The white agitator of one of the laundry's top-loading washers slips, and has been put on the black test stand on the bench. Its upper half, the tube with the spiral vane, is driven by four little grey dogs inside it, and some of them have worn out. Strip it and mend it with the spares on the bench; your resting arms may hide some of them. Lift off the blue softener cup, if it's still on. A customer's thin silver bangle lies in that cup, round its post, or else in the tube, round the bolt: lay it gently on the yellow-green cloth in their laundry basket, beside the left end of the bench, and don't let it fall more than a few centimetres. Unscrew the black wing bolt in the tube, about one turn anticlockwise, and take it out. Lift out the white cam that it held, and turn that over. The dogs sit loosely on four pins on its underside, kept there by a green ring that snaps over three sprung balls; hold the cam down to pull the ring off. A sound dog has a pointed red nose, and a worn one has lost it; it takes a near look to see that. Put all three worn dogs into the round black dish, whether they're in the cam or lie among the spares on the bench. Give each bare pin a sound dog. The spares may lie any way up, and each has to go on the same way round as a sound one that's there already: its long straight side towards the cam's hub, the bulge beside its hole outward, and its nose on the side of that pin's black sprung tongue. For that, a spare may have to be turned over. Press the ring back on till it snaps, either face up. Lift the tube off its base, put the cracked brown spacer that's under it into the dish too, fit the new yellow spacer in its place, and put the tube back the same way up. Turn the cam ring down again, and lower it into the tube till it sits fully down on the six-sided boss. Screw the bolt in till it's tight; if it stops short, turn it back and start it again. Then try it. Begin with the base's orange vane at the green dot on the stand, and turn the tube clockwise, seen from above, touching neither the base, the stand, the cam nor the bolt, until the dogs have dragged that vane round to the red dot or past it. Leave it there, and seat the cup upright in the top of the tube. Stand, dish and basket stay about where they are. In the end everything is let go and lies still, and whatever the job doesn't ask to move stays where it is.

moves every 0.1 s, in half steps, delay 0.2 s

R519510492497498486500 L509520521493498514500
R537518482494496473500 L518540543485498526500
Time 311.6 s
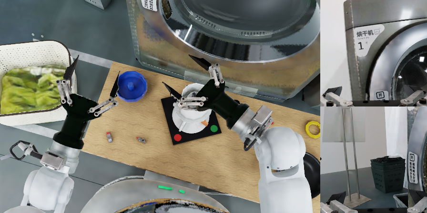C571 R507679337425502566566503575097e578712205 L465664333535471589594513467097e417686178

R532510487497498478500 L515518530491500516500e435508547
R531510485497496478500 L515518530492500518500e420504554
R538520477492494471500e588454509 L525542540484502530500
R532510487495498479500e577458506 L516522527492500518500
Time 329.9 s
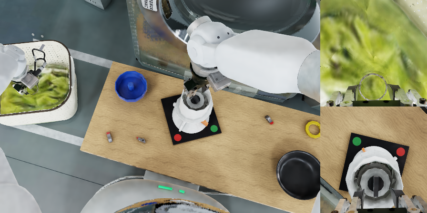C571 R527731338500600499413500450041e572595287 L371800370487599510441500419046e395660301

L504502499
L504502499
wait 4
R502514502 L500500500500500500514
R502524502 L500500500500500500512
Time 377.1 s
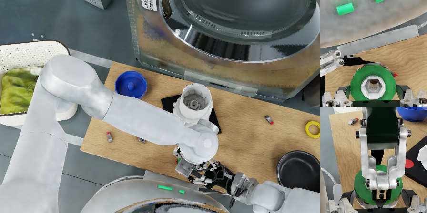C571 R522781294430557542552500586070e625666236 L523777294500600499414501551070e444663317

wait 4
L500492500
L500484500
L498464500
L497448503
L469458509
L444472514
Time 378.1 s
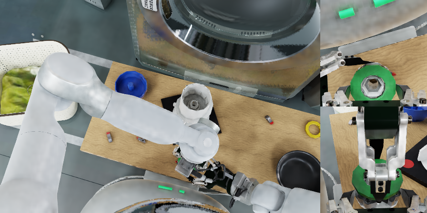C571 R522781294430557542551500586070e625666236 L522772294500600498414501551070e442661318

L427496514
L431512511
L429520512
L435528510
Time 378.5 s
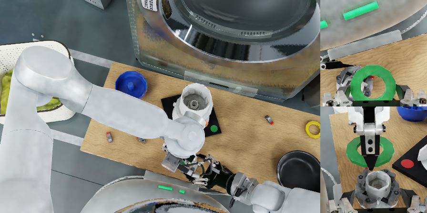C571 R522781294430557542551500586070e625666236 L512769297501600499414501551070e432657319

L442536509
L448536505
L466522503
L480524502
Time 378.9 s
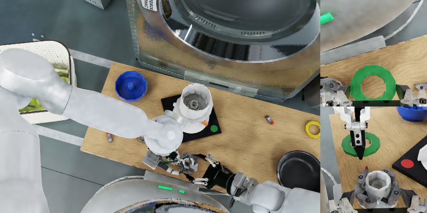C571 R522781294430557542551500586070e625666236 L500774299501600499414501551070e422656317

L490528500
L488530501
L492524502
L494520501
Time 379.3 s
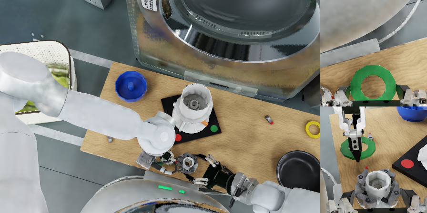C571 R522781294430557542551500586070e625666236 L496780300501600499414501551070e420658315

L494518499
L494516499500500502490
L494516499
L494516501
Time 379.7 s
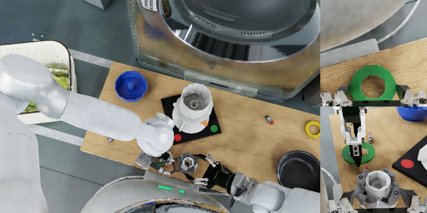C571 R522781294430557542552500586070e625666236 L495783300500600499414501551070e420659315

L494512501e494512493
L496504501e495510495
hold
hold
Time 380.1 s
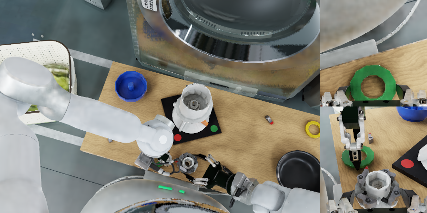C571 R522781294430557542552500586070e625666236 L495786300500600499414501552070e420661314

hold
hold
hold
hold
hold
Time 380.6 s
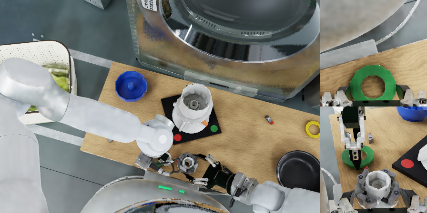C571 R522781294430557542552500586070e625666236 L495786300500600499414500551070e420661314

R500500500500500500527 L500500500500500500514
R500500500500500500527 L500500500500500500512
R500500500500500500522 L500500500500500500509
R500500500500500500507
hold
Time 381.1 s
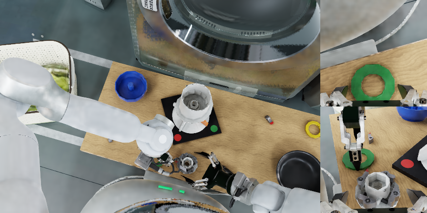C571 R522781294430557542552500586093e625665236 L494786300500600499414500551079e420661314

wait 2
R524472487 L498462500500498500500
R549442471500500498500 L496424501502496502500
R553442472500496492500 L492424508506492499500
R540456477501492485500 L481444508506486499500
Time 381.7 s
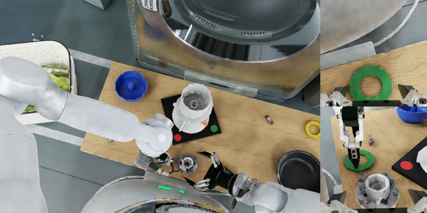C571 R524777293430557542551500586096e627663234 L493781300498600499413499550080e418660314

R518472490504488479500 L456474512509476502500
R505484497504486472500 L451492519512472499500e449504474
R495490503504482472500 L442504517515470501500e446508469
R489492506504480472500 L442508515515468501500
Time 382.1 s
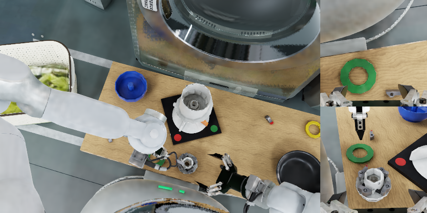C571 R532770289435566539545492589096e632653228 L487772304498600505407496538080e410655313

R487494505502478471500e493496526 L444508514514468499500
R484492503502478473500e492498530 L438508518514468499500
R486490511503478475500 L438508516514470497500
R488492509502476473500 L440508515514470497500
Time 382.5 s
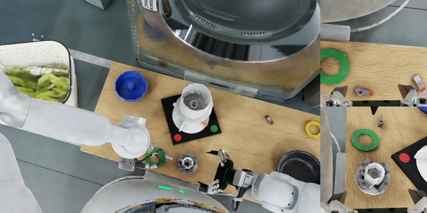C571 R532770290447578532529482594096e631650233 L475773309496599516401493514080e400656307

R487494505500474473500 L439510513514468497500
R484496501497476476500 L446508514513472495500
R488498503499484484500 L465506508507482496500
R490498500499486488500 L473506506505486497500
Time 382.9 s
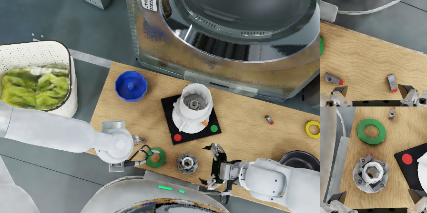C571 R532769292459588525510477597096e628648243 L462774313493596526401495490080e392655301

R495500497497486486500 L473504508507484496500
R492498502497486488500 L469504509508484498500
R492498502498488490500e477480546 L479504507507488496500e480508476
R498500500498492492500e482478539 L487502505505494497500e483510477
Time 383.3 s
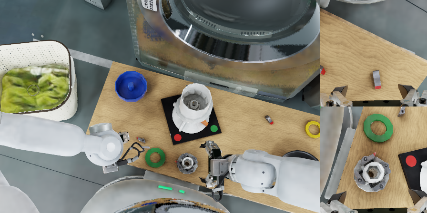C571 R531769293466592520498478597096e625646251 L455775315491595530402498478080e387654296

R499502504499486484500 L494502499
R501502504495478477500 L504500499
R492498510495472477500 L504500499
R494498511494472475500e428454590
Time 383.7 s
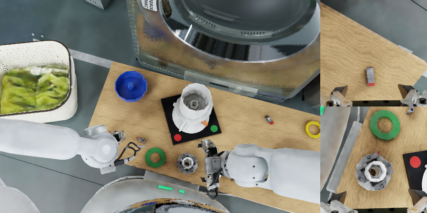C571 R531769293473595516488481597096e619642261 L453776316491594532403500474080e384655293

R496500509492470475500e415448590
R496500509491470475500
R497502507489470476500 Le495510489
R494500511491470477500 Le495512489
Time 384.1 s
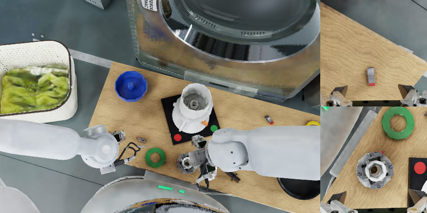C571 R530768295488599506466490594096e606634277 L453776316491594532403500474080e384655293

R496500511495482487500e439474538
R497500505499494494500e471486517
hold
hold
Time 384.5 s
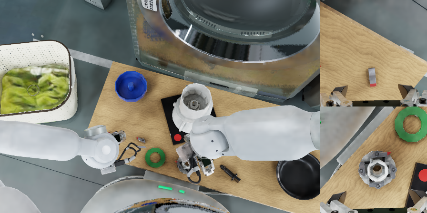C571 R529768296499600500451500587096e593628286 L453776316492594533403501474080e384656292

hold
hold
R502500500500500500460
R502500500500500500460
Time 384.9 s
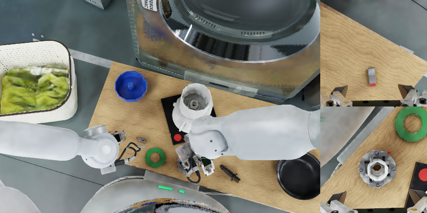C571 R529768296499600500451500587096e592628287 L453776316492594532403500474080e384656292

R502500500500500500460
R500500500500500500470
R500500500500500500482
R500500500500500500491
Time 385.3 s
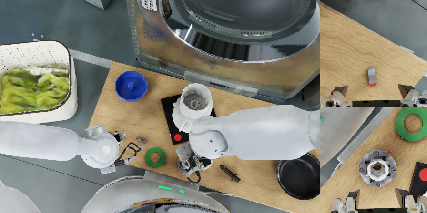C571 R529768296500600500451500587050e592628287 L453776316492594532403500474080e384657292

hold
hold
hold
hold
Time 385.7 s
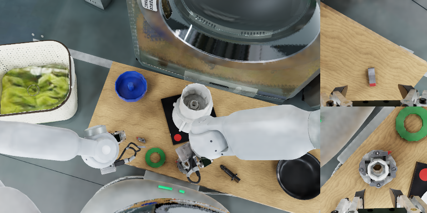C571 R529768296500600500451500587037e592628287 L453776316492594532403500474080e384657292

R498516500
R498528498
R495532497
R496518499
R498516500
R498516502
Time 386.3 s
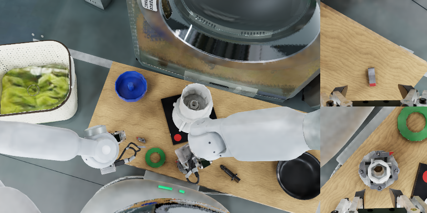C571 R529772296500600500452500587037e591632287 L453776316492594532403500474080e384657292

R498518498
R496510501
R496512499
R496514501
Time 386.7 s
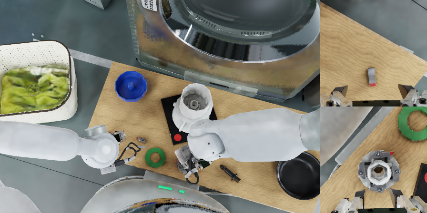C571 R529775296500600500452500588037e590634287 L453776316492594532403500474080e384657292

R498516498
R498512500
R498506500
R496502501
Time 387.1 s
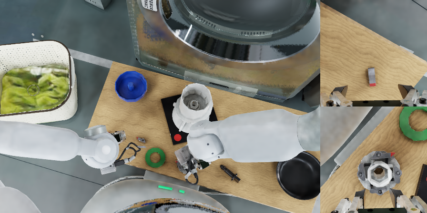C571 R529777296500600500452500588037e590635288 L453776316492594532403500474080e384657292

R496502501
R496502501
hold
R498502498500498500495
R498500500500498500495
R500500500500500500494
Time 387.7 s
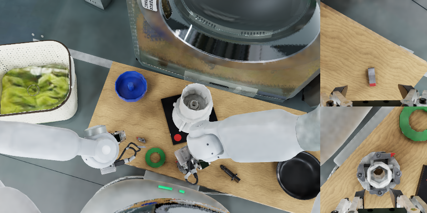C571 R529778296500600500451500587036e589636288 L453776316492594532403500474080e384657292

R500500500500500500494
R500500500500500500494
R500500500500500500494
R500500500500500500494
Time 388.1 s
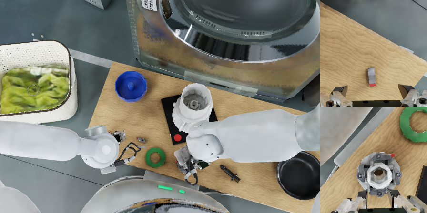C571 R529778296500600500451500587029e589636288 L453776316492594532403500474080e384657292

R500500500500500500495
R500500500500500500495
R500500500500500500507
hold
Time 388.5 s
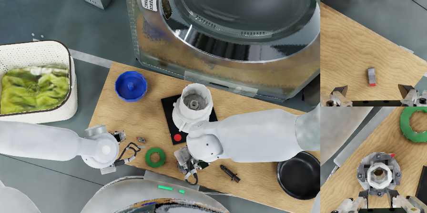C571 R529778296500600500451500587027e589636288 L453776316492594532403500474080e384657292

hold
hold
R500482500
R500464500
R510450498
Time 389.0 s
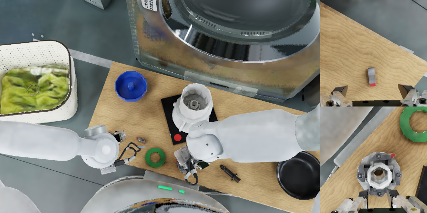C571 R529778296500600500451500587027e589635288 L453776316492594532403500474080e384657292

R520448496
R544460488
R562470484
R552486485
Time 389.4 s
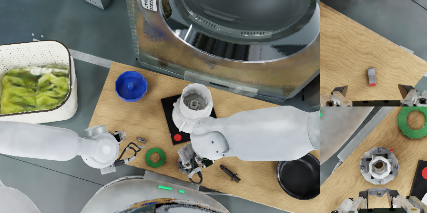C571 R532769296500600500451499587027e593628286 L453776316492594532403500474080e384657292

R552494486
R562500484
R574502484
R574502482e532472470
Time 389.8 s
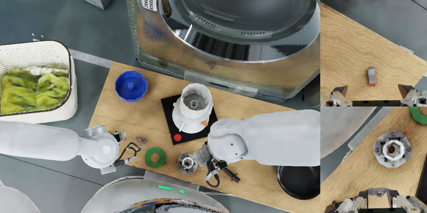C571 R542766294500600500450500587027e600623281 L453776316492594532403500474080e384657292

R574502482e530472469
R576502481
R576504481
R574502484
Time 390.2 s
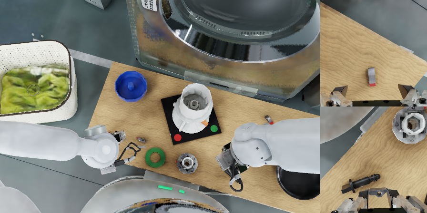C571 R557767291500600500450500587027e607618275 L453776316492594532403500474080e384657292

R574502484
R574502484
R577504485
R575502486
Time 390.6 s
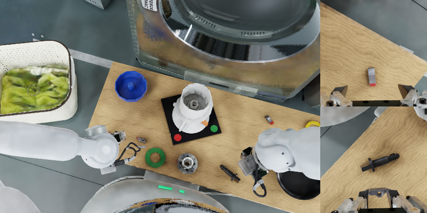C571 R571767288500600500450500587027e614615268 L453776316492594532403500474080e384657292

R577502485e534494451
R577502485e536496449
R576504483
R575502486
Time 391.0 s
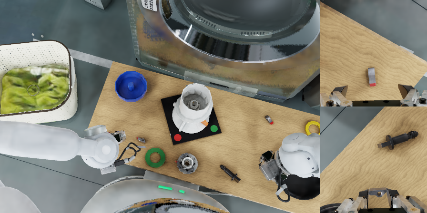C571 R585768285499600500450500586027e619612260 L453776316492594532403500474080e384657292

R575502486
R575502488
R577504485
R577504487
